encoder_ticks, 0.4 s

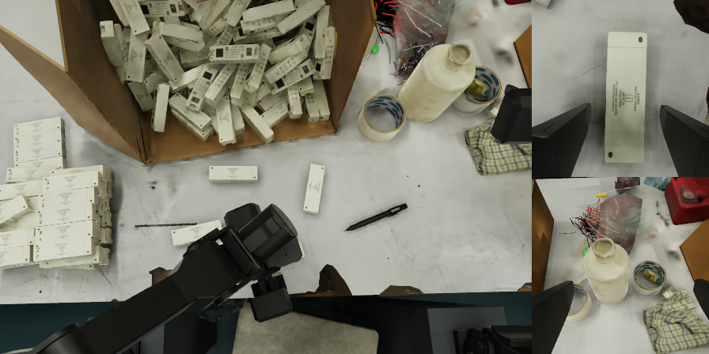R joints -1 68 73 -43 -1 0, 350 -316 297, 79 -1 -62, -2 -100 -1, 86. L joints -54 89 44 -25 8 18, 165 44 27, 10 -35 -93, -96 -29 1, 51. Camera 113 55 769, 27 -1 -96, -3 -100 0
2034,2826,2881,1560,2039,2052,86,1432,3062,2547,1768,2133,2248,51

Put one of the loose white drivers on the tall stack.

2034,2826,2881,1560,2039,2052,86,1432,3076,2533,1796,2133,2248,10
